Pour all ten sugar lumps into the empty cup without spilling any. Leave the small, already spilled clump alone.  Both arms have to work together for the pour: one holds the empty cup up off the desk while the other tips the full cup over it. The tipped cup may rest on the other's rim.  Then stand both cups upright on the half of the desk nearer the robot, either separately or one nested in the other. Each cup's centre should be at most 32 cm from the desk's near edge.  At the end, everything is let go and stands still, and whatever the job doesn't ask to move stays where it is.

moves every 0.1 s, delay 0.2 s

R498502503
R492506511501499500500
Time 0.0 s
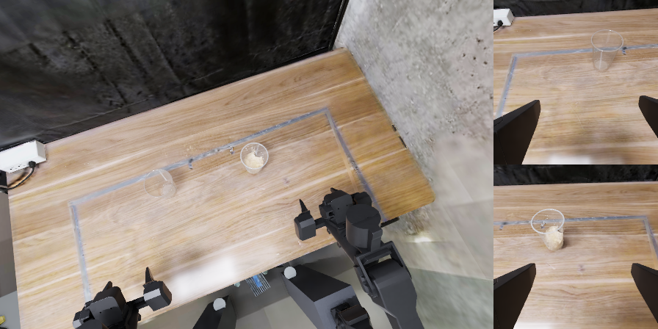C573 R546664282473564572594501534086 L431664231473564572594501534087

R484514522502497500500
R476520530503496501500
R470527535504496501500
R466532536504496501500
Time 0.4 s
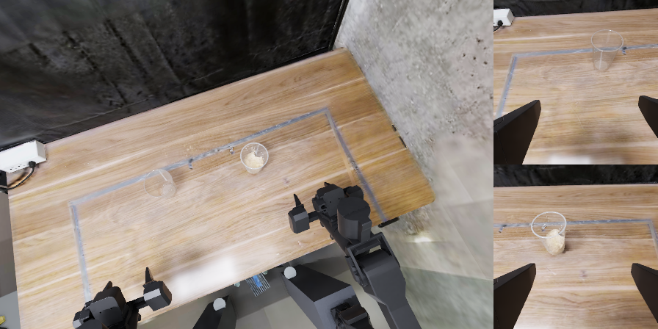C573 R542668288472563572593501536086 L431664231473564572594501534086

R465537534505495501500
R465540530505495501500
R466541524504495502500
R470537518504496502500
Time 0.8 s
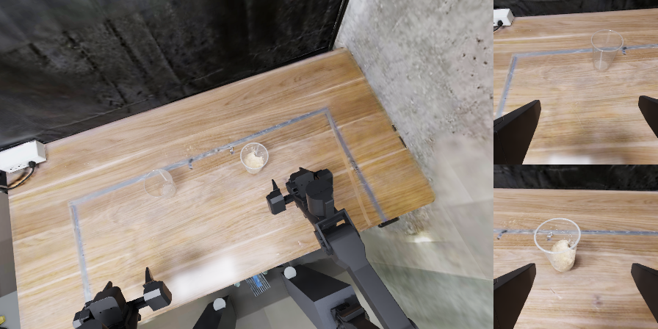C573 R528682301466558574591500542086 L431664231473564572594501534086

R475532513504496501500
R482525509503497500500
R489515505
R496506501
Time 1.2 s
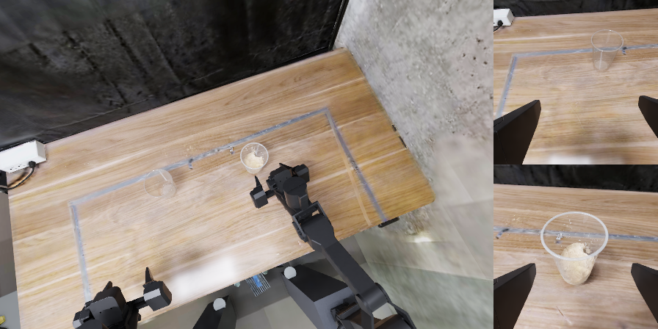C573 R516697308460554574588500547086 L431664231473564572594501534086

hold
hold
hold
hold
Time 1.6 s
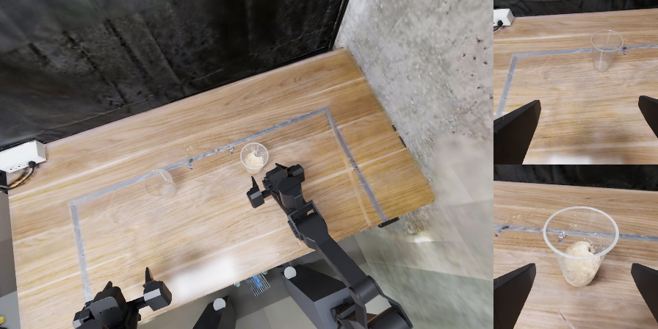C573 R515700308460553574588499548086 L431664231473564572594501534086

L499501504
L498505516501501500500
L496510531503502501500
L495517545503503501500
L495523554504503501500
L497529559505504502500
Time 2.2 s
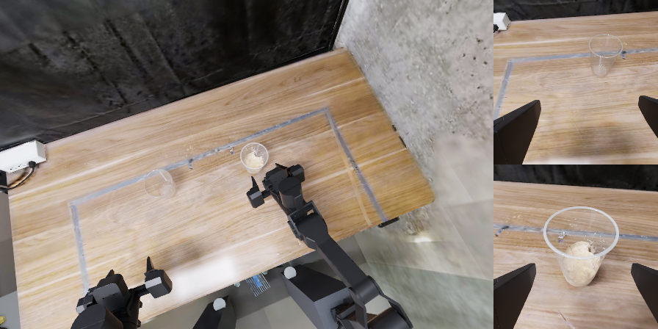C573 R515700308460553574588499548086 L430667240474562574595501532086

L499534560505504502500
L502539557505504502500
L506540551505504501500
L507538543505504501500
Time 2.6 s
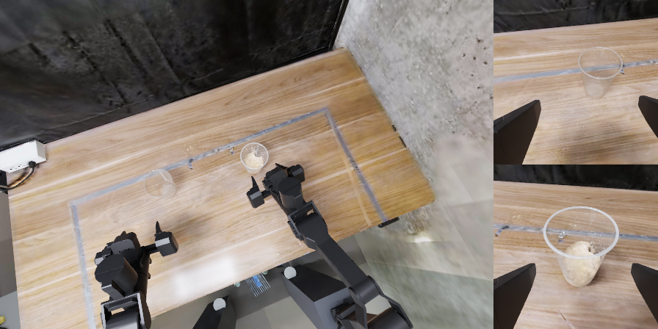C573 R515700308460553574588499548086 L429680263477557579596501527086

L507535535504503501500
L506528525503502501500
L504517514
L501507505
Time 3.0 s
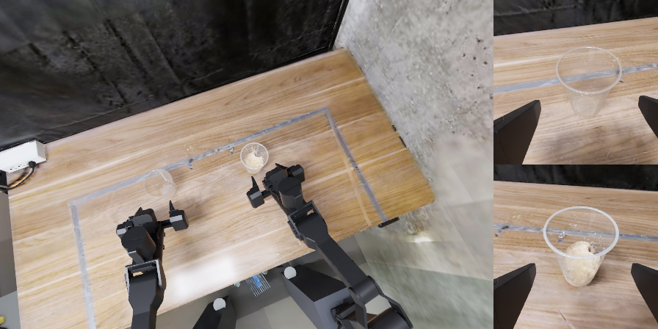C573 R515700308460553574588499548086 L432696279480552583597501522086

hold
hold
hold
hold
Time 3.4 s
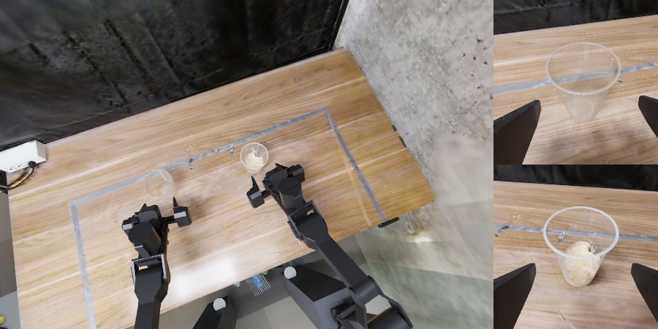C573 R515700308460553574588499548086 L433699281481551584598501522086

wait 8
R498505503502500502500 L499505503503501500500
R497510505504500503500 L499510506505501501500
R496514506505500503500 L499515507506500501500
R497514507505500503500 L499514506506500501500
R497513506505500503500 L498512505505500501500
R497512506505500503500 L498512506505500501500
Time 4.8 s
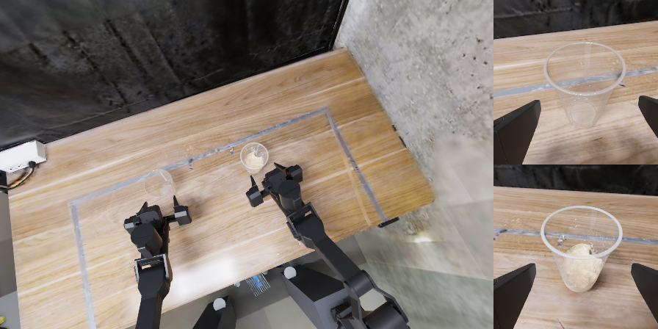C573 R514703310458548577588499548086 L432702283481545587598501521086

R496513506505500502500 L498513507505500501500
R496512507505500503500 L498514508505500501500
R496513507505500503500 L499514508505500501500
R496512507504500503500 L498512507505500501500
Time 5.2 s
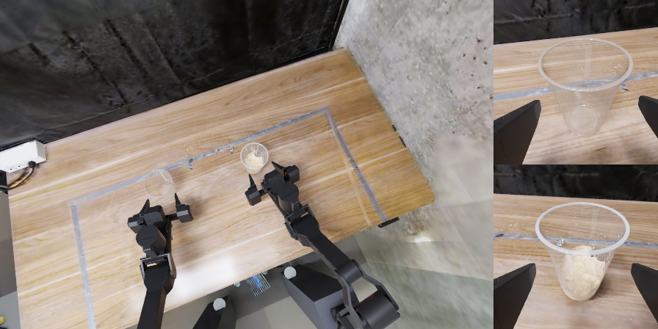C573 R512708313456540581588499548086 L431707286480538590598501522086

R496510508504500502500 L498510508506500501500
R495510509505500503500 L497511509506500502500
R494510509506500503500 L497511509506500502500
R495510510506500503500 L497510510506500501500
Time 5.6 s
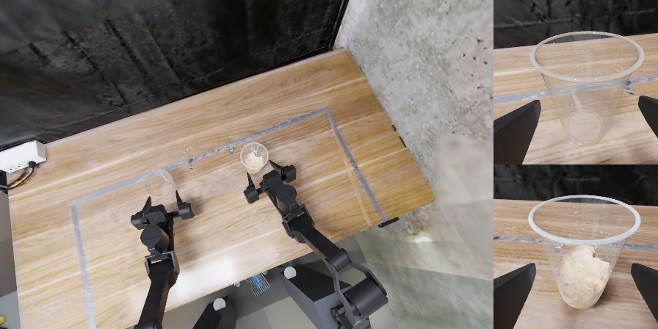C573 R511712315455534583588499548086 L431711289479531593598501522086

R496509509504500502500 L498509509505500501500
R495507509504500502500 L497507511505500501500
R494506511505500503500 L497507512505500501500
R493506512506500503500 L496506513506500501500
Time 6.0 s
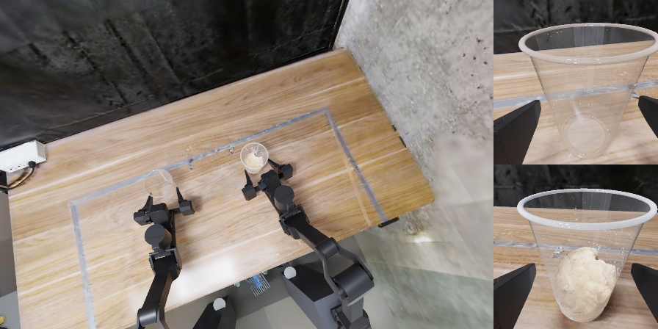C573 R509715319454526585588500548086 L430715293479523595598501522086

R494504510505500503500 L497504510505500501500
R495503508503500502500 L498504508503500501500
R496502508503500502500 L498502508503500501500
R498501505502500501494 L499501505502500501494
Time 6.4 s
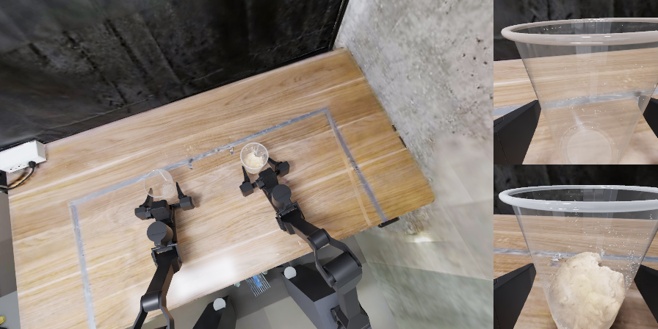C573 R506718323453518586588500548086 L428718298478515596598501522086

R500501502501500500494 L499501501501499500494
R500501500500500500488 L500501500500500500488
R500500500500500500488 L500501500500500500488
R500500500500500500494 L500500500500500500488
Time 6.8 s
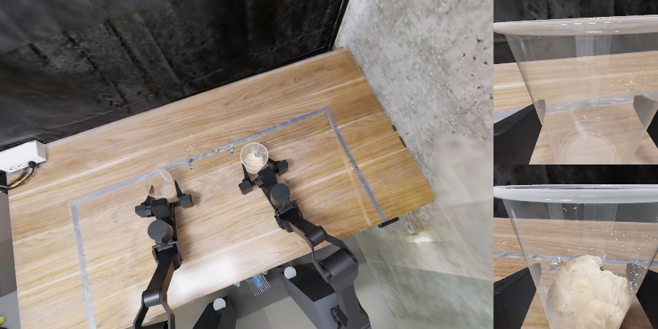C573 R505718325453515587588500548076 L428718299478513597598501522076

R500501500500500500488 L500501500500500500488
R500501500500500500494 L500501500500500500488
R500501500500500500494 L500501499499500500488
R500501500500500500494 L500501500499500500494
